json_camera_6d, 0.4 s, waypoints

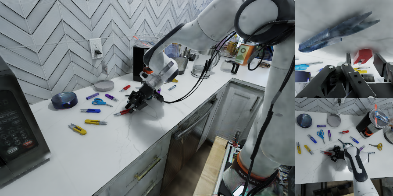R -99 60 765, -68 73 -1, 52 48 -71, 43. Camera 478, 5 -84 -53
{"arm": {"position": [-0.099, 0.060, 0.765], "rotation": [0.511, 0.488, 0.707, 0.523, 0.476, -0.707], "gripper": 0.043}}

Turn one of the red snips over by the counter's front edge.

{"arm": {"position": [-0.096, 0.063, 0.765], "rotation": [0.517, 0.484, 0.706, 0.522, 0.475, -0.708], "gripper": 0.000}}
